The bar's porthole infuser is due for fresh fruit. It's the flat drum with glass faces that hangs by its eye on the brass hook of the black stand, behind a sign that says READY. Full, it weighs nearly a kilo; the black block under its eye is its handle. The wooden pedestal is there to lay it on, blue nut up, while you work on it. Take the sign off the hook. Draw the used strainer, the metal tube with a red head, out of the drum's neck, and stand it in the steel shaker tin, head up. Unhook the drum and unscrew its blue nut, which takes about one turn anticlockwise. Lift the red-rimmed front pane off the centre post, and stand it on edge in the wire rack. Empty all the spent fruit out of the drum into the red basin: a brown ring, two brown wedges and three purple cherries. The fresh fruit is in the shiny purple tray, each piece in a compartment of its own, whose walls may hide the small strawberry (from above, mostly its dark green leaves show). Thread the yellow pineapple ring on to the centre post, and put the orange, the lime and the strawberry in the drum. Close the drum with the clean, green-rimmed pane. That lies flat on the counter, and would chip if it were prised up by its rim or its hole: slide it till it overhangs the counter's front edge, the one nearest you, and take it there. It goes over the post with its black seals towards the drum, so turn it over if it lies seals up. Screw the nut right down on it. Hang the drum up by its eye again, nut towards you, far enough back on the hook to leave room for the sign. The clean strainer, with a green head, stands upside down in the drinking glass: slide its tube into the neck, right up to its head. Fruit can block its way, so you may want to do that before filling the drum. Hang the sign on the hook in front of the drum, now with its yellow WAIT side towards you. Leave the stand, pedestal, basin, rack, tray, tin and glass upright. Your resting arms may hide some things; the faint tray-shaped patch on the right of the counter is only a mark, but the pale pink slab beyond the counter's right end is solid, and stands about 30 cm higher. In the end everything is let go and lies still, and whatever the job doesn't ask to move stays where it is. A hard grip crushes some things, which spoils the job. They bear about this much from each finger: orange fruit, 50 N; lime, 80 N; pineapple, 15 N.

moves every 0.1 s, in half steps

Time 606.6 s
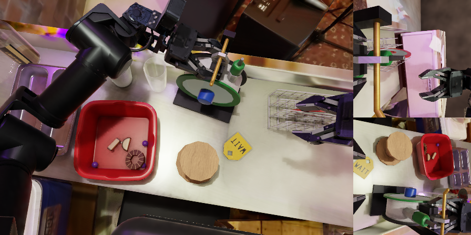C577 R564637280438577515524500597051e631587195 L528645315590527467465500406052e424636267

L498504502
hold
hold
R497518493503490493500 L479496508
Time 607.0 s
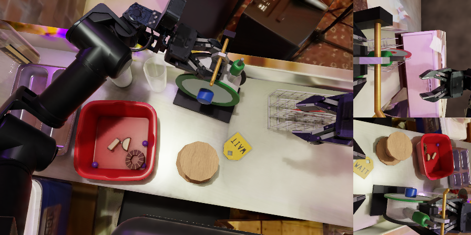C577 R564637280439578515523499597051e631588196 L527645315590527466465500406052e423636267

R491536485503480485500 L462488513
R476574470505460471511 L441480523500500498500
R468602461508446458511 L433476525
R455616458504442458515 L408474509503494507500
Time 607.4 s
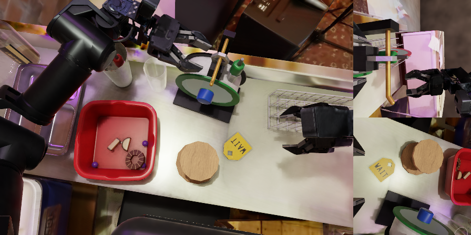C577 R562654276459591505492490599062e629596202 L515642318590527466465500406052e417633266

R453618466505444460510 L390468486505490513500
R452622481503448465512 L376468471505490517500e397474448
R451622489502452467507e454598558 L375470463506490519500e399468440
R457620500502456469509e447594555 L405476469507492515500
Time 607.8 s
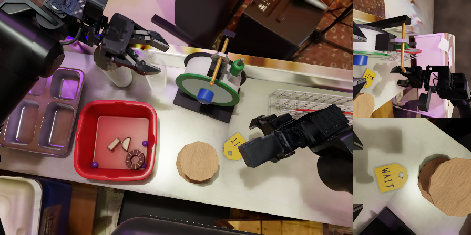C577 R555678275487599501454493588076e623613214 L492635313588539474472500404052e398628258

R455624500499458474506 L433486478504494511500
R469594500498470480506 L469496488501498506500
R480560500499482486500 L489500498
R493526503500492492500
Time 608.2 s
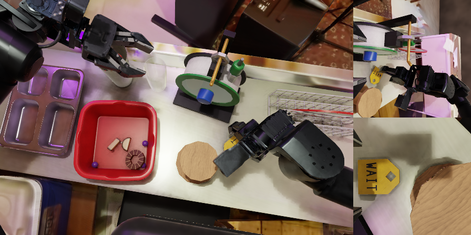C577 R549694275500600500438500578082e615624222 L485633312588542476474500404052e392624254

R498508498
hold
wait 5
R500518500
R500538500
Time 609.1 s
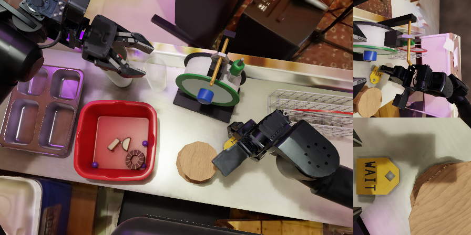C577 R549697276501600501437500578083e614625222 L486633311587542476473500404052e392624254

R497550496
R497554494
R497546494
R499536494
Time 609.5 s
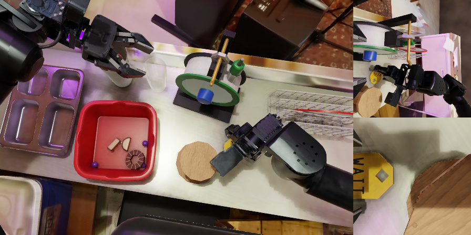C577 R549706276501600500437500578083e612627222 L486633311587542476473500404052e392624254

R497520496500498500494
R497508496500498500494
R495502497500500502488
R498502498500500502488
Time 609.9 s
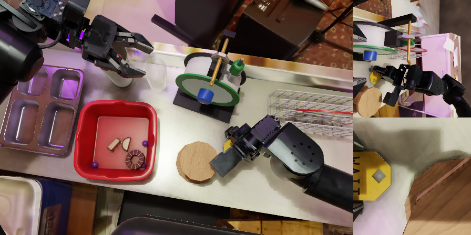C577 R549708276501600501437500577073e612628222 L486633311587542476473500404052e392624254

R498502498498500500488
R498500498498500500488
R498500498500500500488
R498500498500500500494
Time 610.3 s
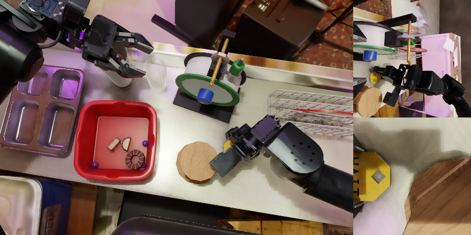C577 R549708275501600500437501577066e612628222 L486633311587542476473500404052e392624254

R498500498500500502494
R498500498500500502494
R498500498500500500504
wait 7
R500482498
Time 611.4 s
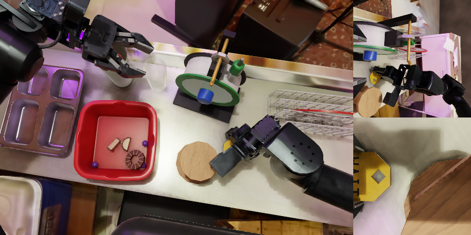C577 R549707275501600500437501577066e612627222 L486633311587542476473500404052e392624254

R500462500
R503440506503504507500
R506426509505508515500
R512426512512522541500
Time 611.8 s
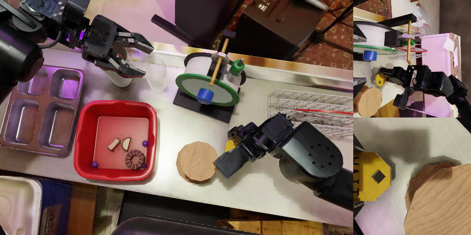C577 R547695275489599502441492580066e617622218 L486633311587542476473500404052e392624254

R517428517517532560500
R529434511516538562500
R522434508514542564500
R507436507512546561500
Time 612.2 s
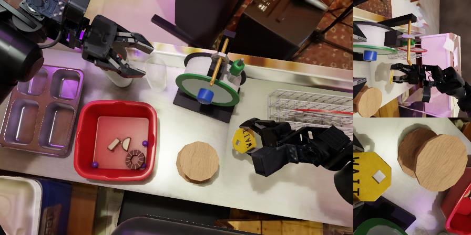C577 R548680279446581524479460589066e627608201 L486633311587542476473500404052e392624254

R493438507509548559500e517448442
R466436504507552558500
R452440503502556555500
R435436500500556555500
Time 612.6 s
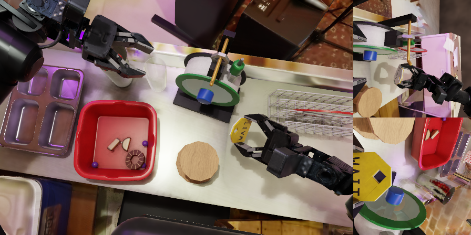C577 R540665282433550554535457583066e629603194 L486633311587542476473500404052e392624254

R432434505500558555500
R426434506500556555500
R422432505501556557500
R430444519500562553500
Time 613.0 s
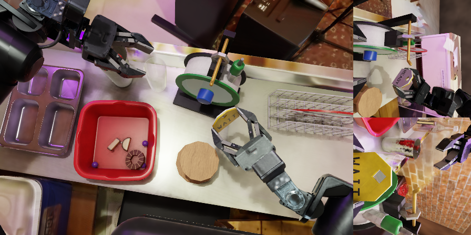C577 R528651286450525583581479555066e623616194 L486633311587542476473500404052e392624254

R435460531499564547500e392676500
R448474534499554535500e380658500
R461484532495544527500
R482492522499524515500
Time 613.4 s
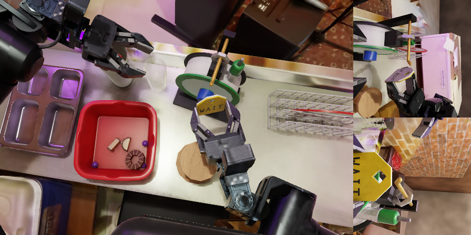C577 R519646292479518596598499522066e604643195 L486633311587542476473500404052e392624254

R489496506501504506500
hold
hold
hold
R503492507496506499500
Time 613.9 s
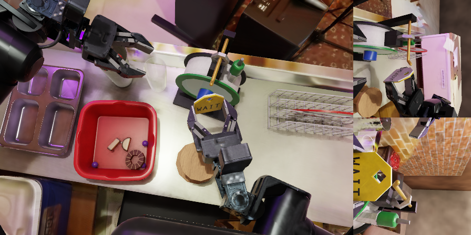C577 R519647293480519596598500520066e601645196 L486633311587542476473500404052e392624254

R502482512490512500500
R499464516492514501500
R501462518492516500500
R502472520496514501500
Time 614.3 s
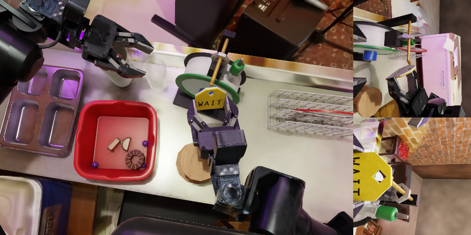C577 R519643295491527596600500510066e594650201 L486633311587542476473500404052e392624254

R498480523500512502500
R502500520500510500500
R501502518502508502500
R503506518504508501500
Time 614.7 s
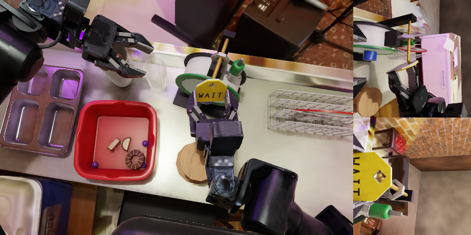C577 R520643299497526596600500503066e589652203 L486633311587542476473500404052e392624254

R501506516508506500500
R501508514510506500500
R503508514510506500500
R503506516512506500500
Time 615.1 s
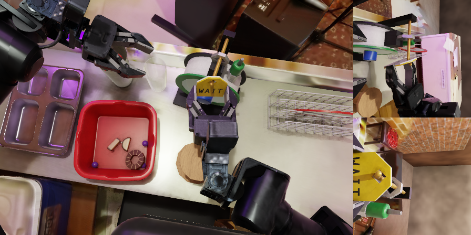C577 R520644302502518598600500498066e588653203 L486633311587542476473500404052e392624254

R505504517516506499500
R505504517516506499500
R505504517516506499500
R505506513514506499500
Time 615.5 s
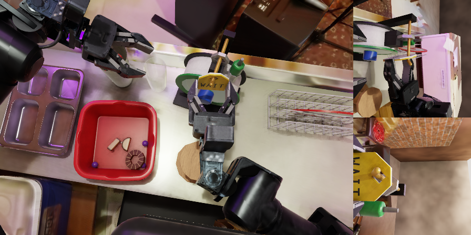C577 R522644306506506600600500494066e588653202 L486633311587542476473500404052e392624254

R502508512510506498500e484508493
R499506506e487506494
R500506500
hold
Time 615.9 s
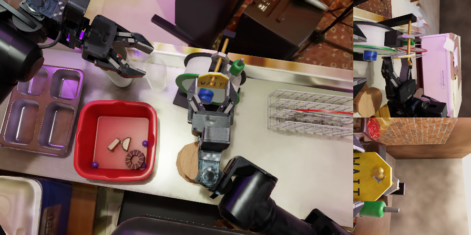C577 R522645307508503600600500492066e586654202 L486633311587542476473500404052e392624254

hold
R500500500500500502514
R500500502500500502514
R500500502500500500511
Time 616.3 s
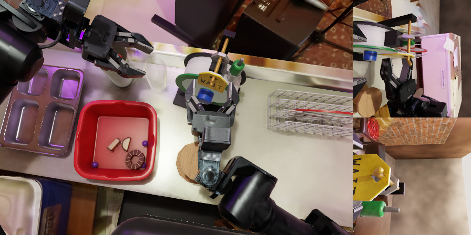C577 R522645307508503600600500492078e586654202 L486633311587542476473500404052e392624254

hold
hold
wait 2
R499500482
R497500464
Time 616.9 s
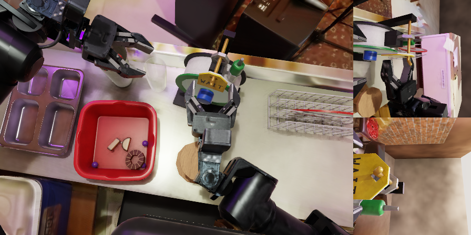C577 R522644305508502600600500492080e589652200 L486633311587542476473500404052e392624254

R516502444500482500500
R536502434500464500500
R562506429499454496500
R571508425499446496500e645350430
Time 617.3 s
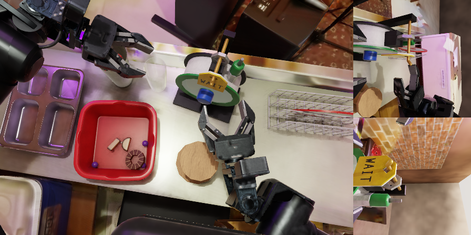C577 R528643292479501598598502521080e608638190 L486633311587542476473500404052e392624254

R566510439499456494500e608358449
R554514451497468493500
R528510474497484496500
R515508493
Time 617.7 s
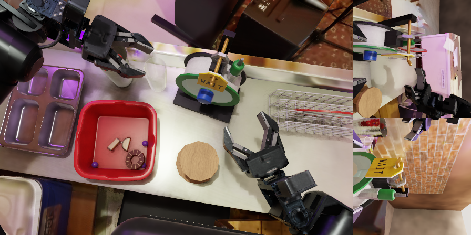C577 R536644284460502592592500540080e623618185 L486633311587542476473500404052e392624254

hold
hold
hold
hold
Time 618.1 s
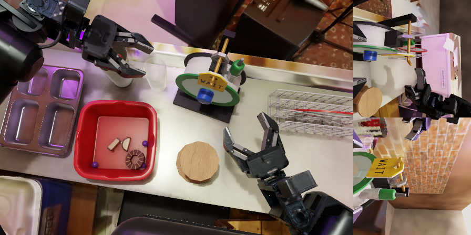C577 R537644284460502592592500540080e623617185 L486633311587542476473500404052e392624254

hold
hold
hold
hold
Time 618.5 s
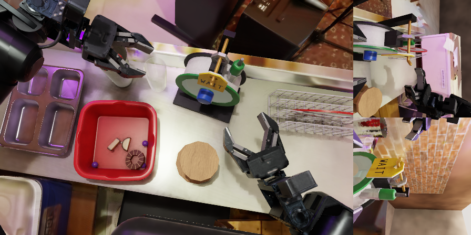C577 R537645284460502592592500540080e623617185 L486633311587542476473500404052e392624254

hold
hold
hold
hold
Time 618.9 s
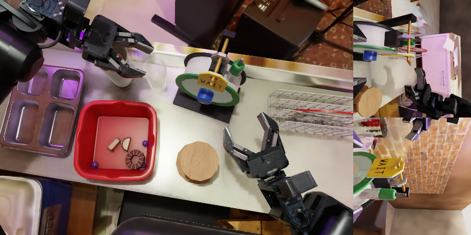C577 R537645284460502592592500540080e623617185 L486633311587542476473500404052e392624254

done
